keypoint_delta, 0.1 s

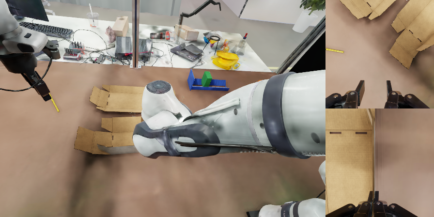R 26 652 327, 0 100 -2, 15 -2 -99, 4. L -356 441 391, 5 100 1, 76 -4 -65, 40. Camera 717, 10 76 64, 99 -13 0

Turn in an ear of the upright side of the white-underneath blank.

R499511498504500500503501509 L521519475497499506517498506
